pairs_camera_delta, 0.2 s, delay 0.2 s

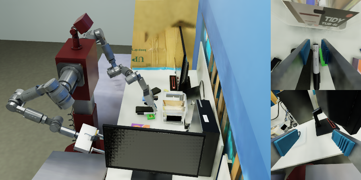R -159 309 1587, 93 35 13, -22 78 -58, 74. L 141 133 2040, 41 79 46, 2 50 -87, 25. Camera 1314, 0 -83 -56

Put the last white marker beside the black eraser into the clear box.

R: position x=+0 y=+0 z=+0 rotation rx=+0.0 ry=+0.1 rz=+0.0 | L: position x=+6 y=+12 z=+8 rotation rx=+0.1 ry=-0.8 rz=+0.1 grip=+7
